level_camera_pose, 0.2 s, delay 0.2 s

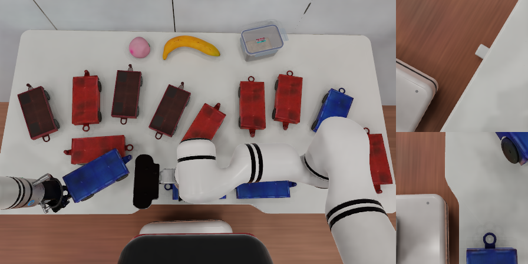R -17 737 58, -9 100 0, -2 0 100, 34. L -312 742 35, 7 100 5, -51 0 86, 21. Camera 858, 3 97 26, 100 -3 0
R496684265491600500498500600034 L422686259507600505449500586021

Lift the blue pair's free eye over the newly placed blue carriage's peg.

R496684265491600500498500600035 L432690264508600501496499600000
